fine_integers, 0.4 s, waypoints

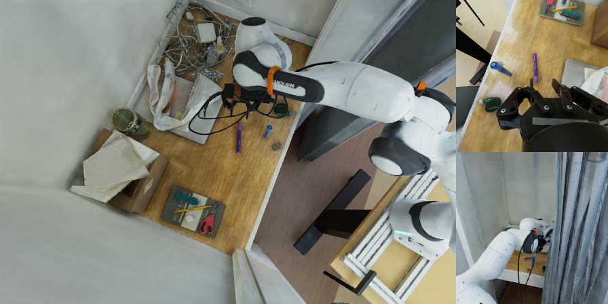R 699 144 98, -27 41 -87, 80 60 3, 52. Camera 498 421 1102, 13 -14 -98, -73 -68 0
69893,14444,9757,-11913,-23945,-3475,5247

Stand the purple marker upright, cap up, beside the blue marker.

69071,14970,8099,-11236,-24001,-2964,5227
